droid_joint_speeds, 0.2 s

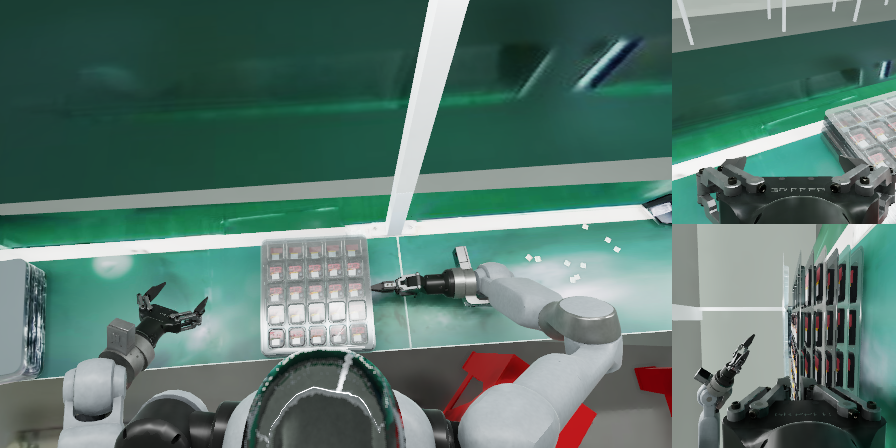R joints -19 49 -77 57 103 -33 -79, 351 -83 78, -9 100 0, 0 0 -100, 11. L joints 129 -71 -74 -136 -29 32 32, 298 333 195, 77 -24 -59, -28 -96 2, 102. Camera 10 -12 1287, 39 2 -92, 4 -100 -1

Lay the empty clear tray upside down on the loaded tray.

[0.10, 0.05, -0.19, 0.01, 0.12, 0.06, 0.02, 0.92, 0.00, 0.00, 0.00, 0.00, 0.00, 0.00, 0.00, 0.00]
